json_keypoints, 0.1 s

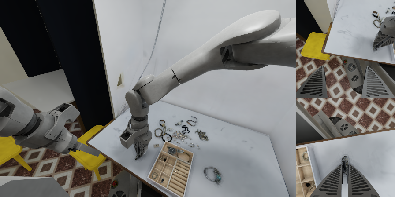R 128 57 19, 0 0 -100, 62 79 0, 15. L 62 274 145, 38 -14 -91, -35 -94 0, 119. Base. Camera -236 23 577, 85 0 -53, 1 -100 2
{"right": {"points": [128.6, 56.6, 138.8, 117.5, 43.1, 18.8, 139.4, 71.0, 18.8]}, "left": {"points": [16.4, 291.3, 254.6, 37.8, 209.2, 145.0, 86.9, 339.0, 145.3]}, "base": [0.0, 0.0, 0.000]}

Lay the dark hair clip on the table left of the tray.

{"right": {"points": [128.8, 56.1, 137.4, 119.5, 44.8, 17.4, 138.1, 68.4, 17.4]}, "left": {"points": [16.6, 291.3, 254.7, 37.8, 209.2, 145.0, 86.9, 339.0, 145.2]}, "base": [0.3, 0.0, 0.000]}
